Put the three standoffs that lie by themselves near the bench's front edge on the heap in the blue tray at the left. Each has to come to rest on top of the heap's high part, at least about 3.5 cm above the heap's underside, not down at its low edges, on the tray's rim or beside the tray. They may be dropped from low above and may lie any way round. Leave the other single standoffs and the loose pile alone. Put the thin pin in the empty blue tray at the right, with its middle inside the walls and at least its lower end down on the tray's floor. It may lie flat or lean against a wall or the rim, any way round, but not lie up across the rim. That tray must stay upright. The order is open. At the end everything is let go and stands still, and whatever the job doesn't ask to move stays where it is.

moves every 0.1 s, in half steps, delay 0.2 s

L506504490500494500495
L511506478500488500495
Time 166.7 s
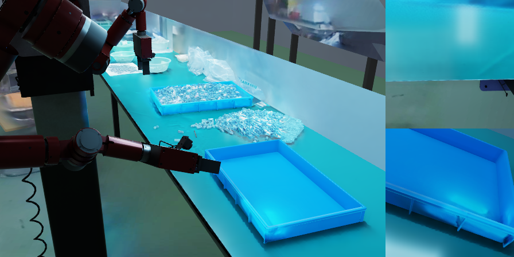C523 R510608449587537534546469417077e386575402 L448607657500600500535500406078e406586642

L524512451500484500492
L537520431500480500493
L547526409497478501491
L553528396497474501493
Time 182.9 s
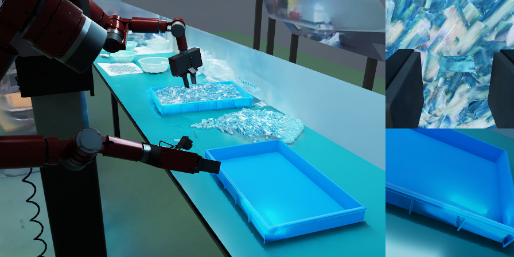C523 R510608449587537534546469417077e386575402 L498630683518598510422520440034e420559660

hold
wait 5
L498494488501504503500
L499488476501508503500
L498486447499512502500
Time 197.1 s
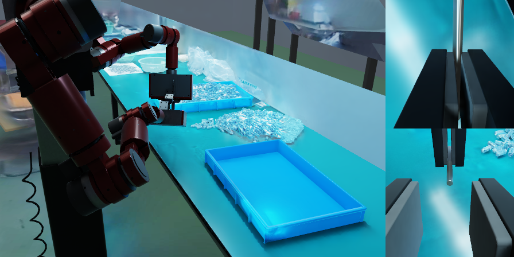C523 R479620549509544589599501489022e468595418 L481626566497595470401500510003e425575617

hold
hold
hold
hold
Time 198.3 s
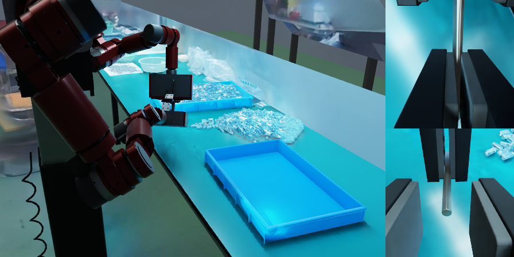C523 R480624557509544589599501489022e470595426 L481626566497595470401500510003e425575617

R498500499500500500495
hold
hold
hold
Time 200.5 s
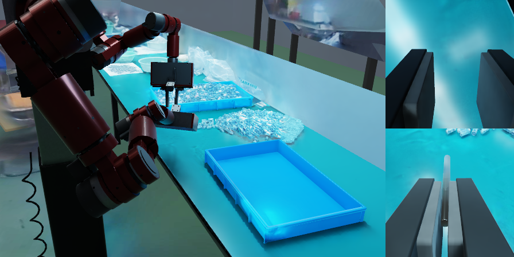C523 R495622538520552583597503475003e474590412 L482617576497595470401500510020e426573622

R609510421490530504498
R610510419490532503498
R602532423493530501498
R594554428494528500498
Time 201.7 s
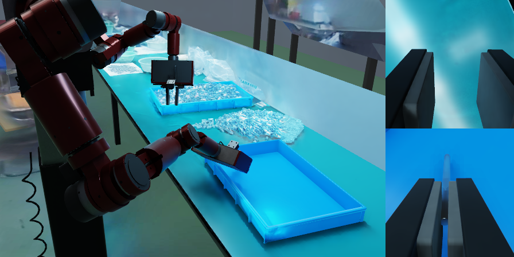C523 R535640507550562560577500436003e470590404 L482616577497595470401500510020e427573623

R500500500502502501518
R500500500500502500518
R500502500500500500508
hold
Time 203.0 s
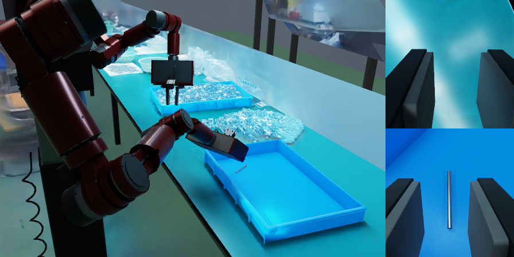C523 R531627502550562560576500436021e470587397 L482616577497595470401500510020e427573623

R501496498
hold
hold
hold
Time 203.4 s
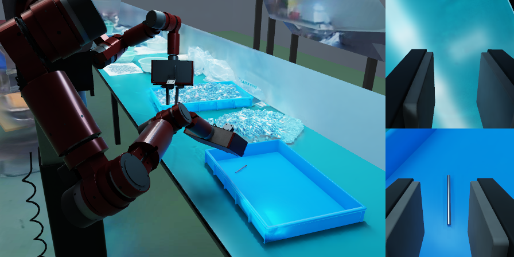C523 R530624501550562560577500436021e471586395 L482616577497595470401500510020e427573623

hold
hold
hold
hold
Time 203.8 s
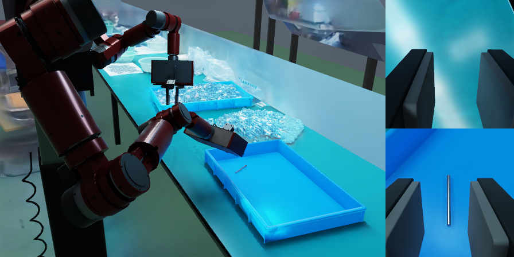C523 R530624501550562560577500436021e471586395 L482616577497595470401500510020e427573623

hold
hold
hold
hold
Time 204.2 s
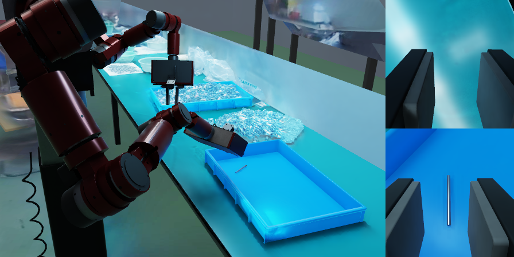C523 R530624501550562560577500436021e471586395 L482616577497595470401500510020e427573623

hold
hold
hold
hold
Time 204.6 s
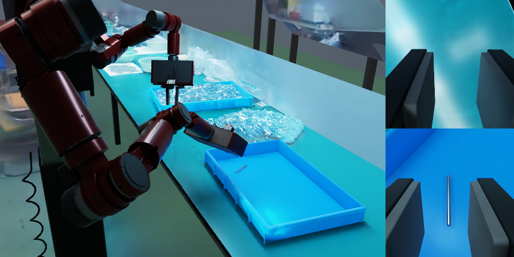C523 R530624501550562560577500436021e471586395 L482616577497595470401500510020e427573623

done
